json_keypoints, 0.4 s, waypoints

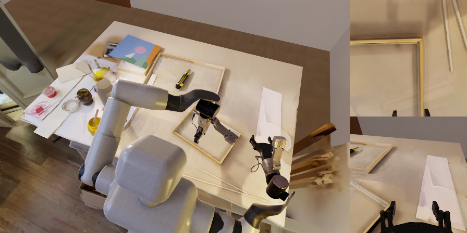R 463 -325 109, 91 28 -29, 29 -96 -2, 71. L 380 -51 80, -1 1 -100, -97 26 1, 55. Camera -94 -120 985, 50 21 -84, 38 -92 -1
{"right": {"points": [353.7, -359.0, 144.1, 450.4, -281.9, 110.1, 476.6, -368.6, 108.7]}, "left": {"points": [381.2, -52.5, 200.2, 343.9, -41.7, 80.6, 416.2, -61.2, 79.7]}}

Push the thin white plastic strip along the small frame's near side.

{"left": {"points": [381.3, -52.9, 249.2, 337.3, -40.9, 129.4, 424.7, -64.5, 129.1]}}
